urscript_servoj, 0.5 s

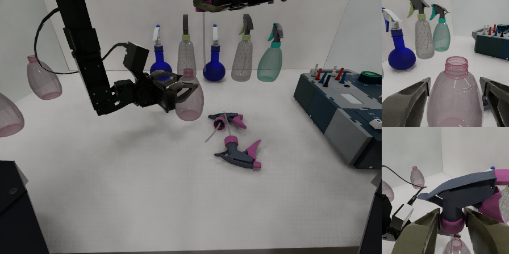R joints 34 -11 57 -29 -39 20, 314 -32 279, 62 76 -20, 77 -64 -4, 28. L joints -26 46 43 26 -88 -2, 352 7 100, 56 -82 -5, -82 -57 0, 61. Camera -116 -8 310, 80 1 -60, 1 -100 -1
servoj([0.5872, -0.1865, 0.9936, -0.5104, -0.6766, 0.3526]) # right
rq_move(150) # right
servoj([-0.4615, 0.7949, 0.7465, 0.4592, -1.5354, -0.0341]) # left
rq_move(28) # left

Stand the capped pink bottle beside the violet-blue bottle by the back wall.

rq_move(255) # right
servoj([-0.4651, 0.7949, 0.7416, 0.4575, -1.5306, -0.0389]) # left
rq_move(181) # left
